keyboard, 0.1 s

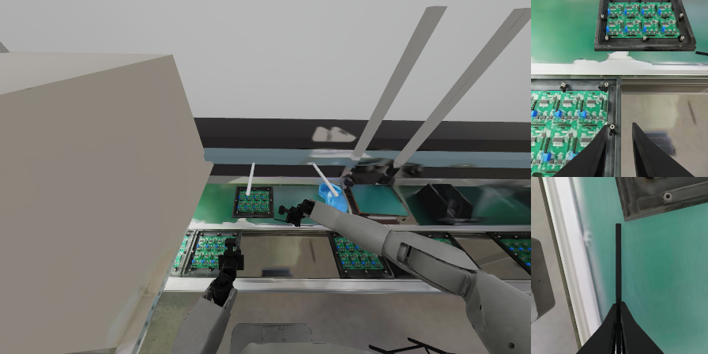R 145 812 455, -39 91 15, 22 -7 97, 4. L -131 723 260, 0 58 81, 100 0 0, 25. Base. Camera 827, 1 70 72, 100 -1 0

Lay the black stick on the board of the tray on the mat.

R> a1 r8 w3 e1 x4 L> z2
